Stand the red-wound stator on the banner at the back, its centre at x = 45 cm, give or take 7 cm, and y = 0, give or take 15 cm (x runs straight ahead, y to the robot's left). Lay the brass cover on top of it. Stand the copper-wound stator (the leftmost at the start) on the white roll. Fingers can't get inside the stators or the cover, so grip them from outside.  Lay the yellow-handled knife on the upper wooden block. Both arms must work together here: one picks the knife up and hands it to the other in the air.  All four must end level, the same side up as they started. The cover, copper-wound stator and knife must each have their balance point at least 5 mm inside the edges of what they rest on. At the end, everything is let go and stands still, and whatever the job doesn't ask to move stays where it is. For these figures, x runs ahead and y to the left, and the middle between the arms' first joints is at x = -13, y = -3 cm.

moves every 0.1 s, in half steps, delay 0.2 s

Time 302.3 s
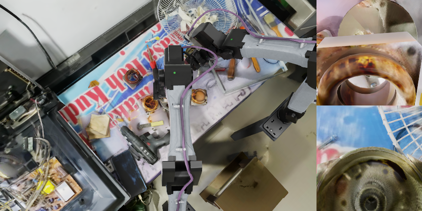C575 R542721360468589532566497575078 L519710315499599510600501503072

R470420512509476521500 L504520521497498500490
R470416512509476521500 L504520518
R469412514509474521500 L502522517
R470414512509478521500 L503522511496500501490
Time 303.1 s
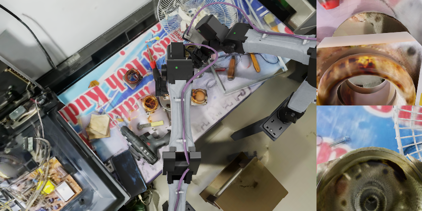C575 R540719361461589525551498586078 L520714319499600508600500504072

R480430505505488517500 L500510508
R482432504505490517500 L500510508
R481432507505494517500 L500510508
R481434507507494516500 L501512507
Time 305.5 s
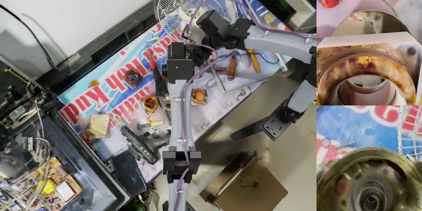C575 R538715362457588521543499590078 L521715318499600507600501504072

R491470505503498509500 L500508506
R496490501 L500508506
L501508507
R500504500 L500508506
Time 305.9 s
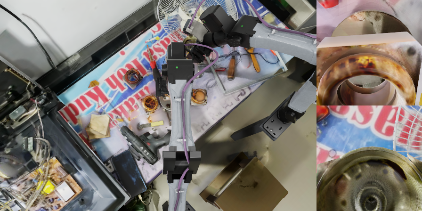C575 R537709362451584523542500591078 L521715318499600507600501504072

L500508506
R500504500 L500506506
R500504500 L500506506
R500504500 L501516507499500499490
R500504500 L501526507
R500504500 L501534507494500500490
R500504500 L500538506494500500490
L501542507493500498490
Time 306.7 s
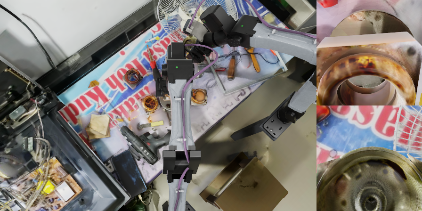C575 R537709362451584523542500591078 L521716318499600506600501504072

L500538508
L500534508496500499490
L500532508
L500528508
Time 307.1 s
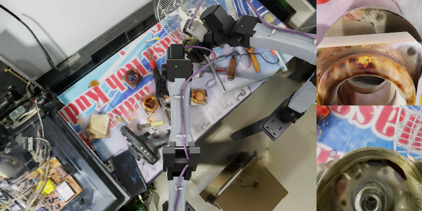C575 R537709362451584523542500591078 L521721318499600502600501504072

L501518510
L500514508500500500522
L500512506500500500522
L501512507500500500516
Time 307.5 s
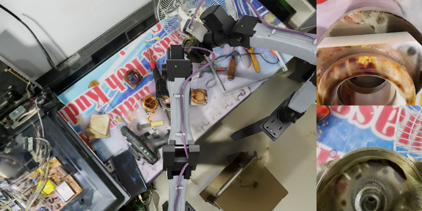C575 R537709362451584523542500591078 L521723318499600501600501504075

L501516504
L500516506
L501516504
L500496503503500500500
L500478500506500500500
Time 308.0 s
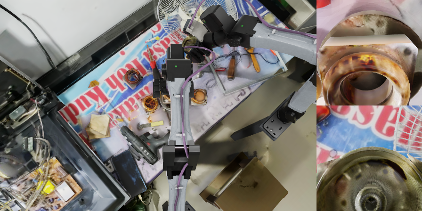C575 R537709362451584523542500591078 L521722319499600502600501504092

L501450499513500499500
L500422497520500500500
L500426500518500499500
L493424490524506499500
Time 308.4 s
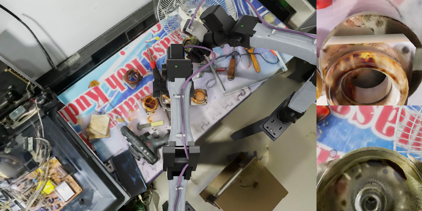C575 R537709362451584523542500591078 L521720319499600504600501504092

L485432478527510499500
L470446460531518498500
L458444460542528498500
L455458479540526498500
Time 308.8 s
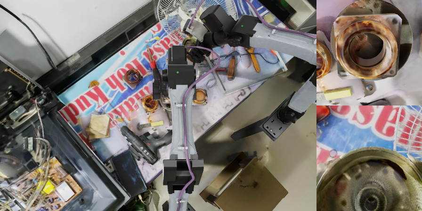C575 R537709362451584523542500591078 L520710313499599511600501503092

L455466485543528495500
L459472484544534494500
L471484478535532494500
R485502493500496500500 L467468477540534492500
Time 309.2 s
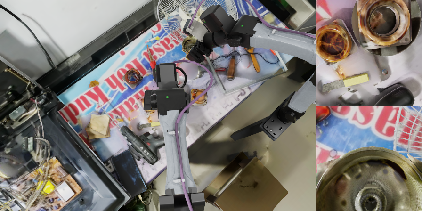C575 R537709362451584523542500591078 L513703304501597526600501494092

R469502485500494500500 L465462475544538491500
R466502482500492500500 L471472475537534492500
R448500469500488500500 L471470473537536492500
R432498455500484500500 L476470473538538491500
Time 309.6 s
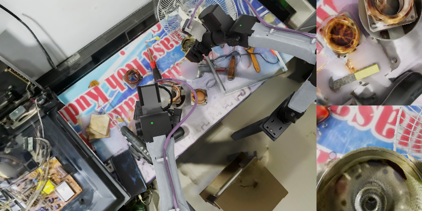C575 R535709363451584522542500591078 L507700295508592538599499483092

R425498453500484500500 L478474466536538491500
R423500449500484500500 L477472464536536491500
R426502452500484500500 L481470466537538489500
R423502452500484500500 L482472461537540487500
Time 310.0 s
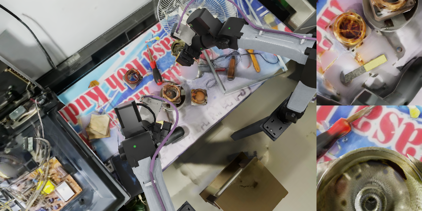C575 R525709358449584519534500594078 L500696288516586548596497473092

R420502449500484500500 L482472456537540487500
R420504446500482497500 L487472449534540484500
R422504445500482497500 L494474442533540482500
R423506446500482497500 L497474442532540481500
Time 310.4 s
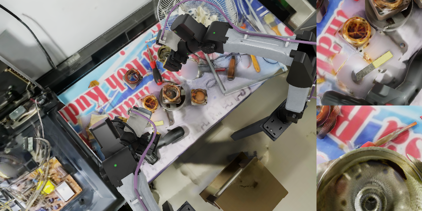C575 R512709352446583515526500597078 L493692282525578558592499461092

R425508445499482496500 L498472443530540479500
R436508448499482496500 L500474453529538478500
R436514448499482496500 L499476459527534476500
R440520449497482494500 L504478460525530476500
